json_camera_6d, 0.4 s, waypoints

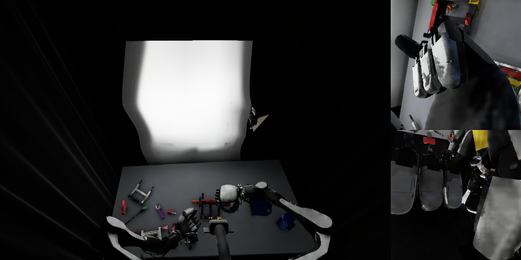R 164 436 1016, -25 96 15, 93 28 -22, 16, tips 32 95 73, 33 53 78, 25 75 10, 40 75 -2, 55 74 -17. L -9 434 1008, 7 -87 48, 48 46 75, 23, tips 35 -98 69, 35 -49 71, 16 -73 11, 31 -72 -4, 44 -72 -18. Camera 1193, -2 -71 -71
{"right": {"position": [0.164, 0.436, 1.016], "rotation": [0.254, -0.083, 0.964, 0.933, 0.282, -0.222], "gripper": 0.016, "thumb": [0.032, 0.095, 0.073], "index": [0.033, 0.053, 0.078], "middle": [0.025, 0.075, 0.010], "ring": [0.040, 0.075, -0.002], "little": [0.055, 0.074, -0.017]}, "left": {"position": [-0.009, 0.434, 1.008], "rotation": [0.874, -0.176, -0.452, 0.480, 0.456, 0.750], "gripper": 0.023, "thumb": [0.035, -0.098, 0.069], "index": [0.035, -0.049, 0.071], "middle": [0.016, -0.073, 0.011], "ring": [0.031, -0.072, -0.004], "little": [0.044, -0.072, -0.018]}}

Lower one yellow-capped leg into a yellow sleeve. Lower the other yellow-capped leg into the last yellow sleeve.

{"right": {"position": [0.055, 0.465, 1.005], "rotation": [0.190, -0.177, 0.966, 0.981, 0.072, -0.180], "gripper": 0.000, "thumb": [0.032, 0.096, 0.073], "index": [0.033, 0.053, 0.078], "middle": [0.025, 0.075, 0.010], "ring": [0.040, 0.075, -0.002], "little": [0.055, 0.074, -0.017]}, "left": {"position": [-0.059, 0.423, 1.020], "rotation": [0.957, 0.128, -0.259, 0.183, 0.425, 0.886], "gripper": 0.030, "thumb": [0.035, -0.098, 0.069], "index": [0.035, -0.049, 0.070], "middle": [0.016, -0.073, 0.011], "ring": [0.030, -0.072, -0.004], "little": [0.044, -0.072, -0.018]}}
